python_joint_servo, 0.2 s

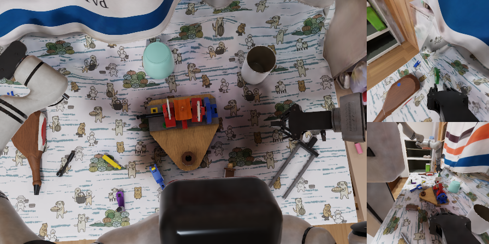R joints 8 69 -110 -72 -51 -77 -291, 256 -211 148, 10 83 -55, 100 -8 6, 0. L joints -40 -79 122 78 135 80 93, 415 376 75, 25 29 -92, 76 -65 0, 26. Camera 109 28 964, 20 -1 -98, -7 -100 0
right.servo_j([0.131, 1.213, -1.920, -1.251, -0.892, -1.350, -5.071])
right.gripper.move(0.000)
left.servo_j([-0.697, -1.387, 2.133, 1.353, 2.362, 1.402, 1.621])
left.gripper.move(0.026)

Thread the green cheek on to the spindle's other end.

left.servo_j([-0.697, -1.420, 2.147, 1.278, 2.380, 1.349, 1.640])
